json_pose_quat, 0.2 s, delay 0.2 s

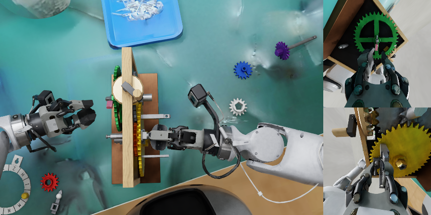R 308 3 190, 40 92 1, -1 2 -100, 15. L 421 130 150, 6 -97 -22, 69 -12 72, 17. Camera 233 5 946, 17 -5 -98, -30 -96 0
{"right": {"position": [0.308, 0.003, 0.190], "rotation": [0.698, -0.687, 0.146, -0.140], "gripper": 0.015}, "left": {"position": [0.421, 0.130, 0.150], "rotation": [0.589, 0.717, 0.306, -0.212], "gripper": 0.017}}

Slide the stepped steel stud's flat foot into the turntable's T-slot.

{"right": {"position": [0.308, 0.003, 0.180], "rotation": [0.698, -0.687, 0.147, -0.139], "gripper": 0.000}}
